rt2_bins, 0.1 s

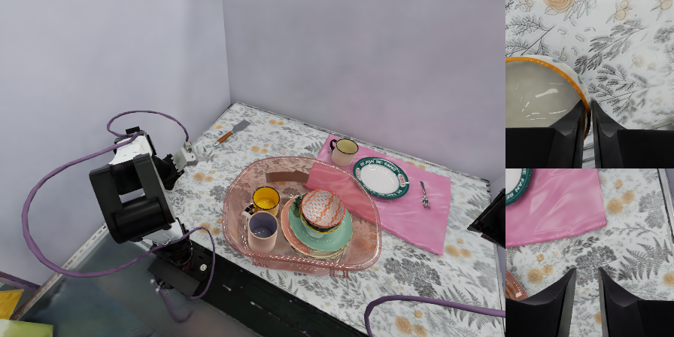R 326 -350 234, 64 -16 -75, -30 -95 -5, 21. L 161 462 73, 42 -11 -90, -50 -86 -13, 5. Camera -123 4 726, 57 29 -77, 46 -89 1

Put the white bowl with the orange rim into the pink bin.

0 128 128 128 128 128 128 193 127 116 140 129 126 127 255
